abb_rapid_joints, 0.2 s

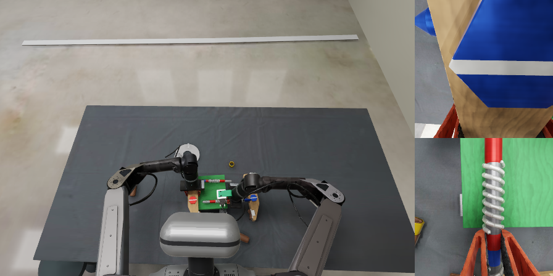R joints 25 140 -53 -15 -69 -5, 343 -111 116, -2 35 -94, 100 3 -1, 12. L joints -28 166 -85 -1 89 -84, 371 58 111, -26 -1 -96, 4 -100 0, 46. Camera 52 -24 1212, 50 1 -87, -1 -100 -2
T_ROB_R: MoveAbsJ [25.5,140.5,-53.2,-14.9,-68.7,-5.2], vmax, fine, tool0;
T_ROB_R: g_MoveTo 12.4;
T_ROB_L: MoveAbsJ [-28.3,166.2,-84.8,-1.2,89.0,-84.0], vmax, fine, tool0;
T_ROB_L: g_MoveTo 46.1;

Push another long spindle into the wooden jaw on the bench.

T_ROB_R: MoveAbsJ [25.5,140.8,-53.5,-15.3,-68.7,-5.7], vmax, fine, tool0;
T_ROB_R: g_MoveTo 0.0;
T_ROB_L: MoveAbsJ [-28.1,166.2,-85.0,-0.8,88.7,-83.8], vmax, fine, tool0;
T_ROB_L: g_MoveTo 1.8;
